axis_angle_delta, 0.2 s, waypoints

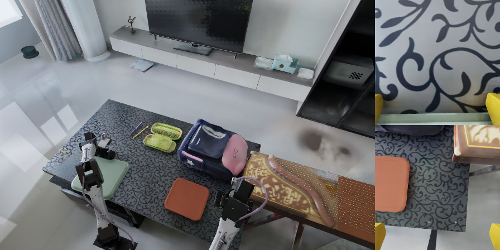R 275 -265 319, 47 3 -88, 3 -100 -2, 94. L 451 582 13, 42 0 -91, 2 -100 1, 94. Camera -113 -198 1214, 62 22 -75, 33 -94 0

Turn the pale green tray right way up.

right position: 0.0 0.0 0.0
left position: -3.4 2.8 -0.3; rotation: -0.03 0.26 0.97 7.9; gripper: 9.4
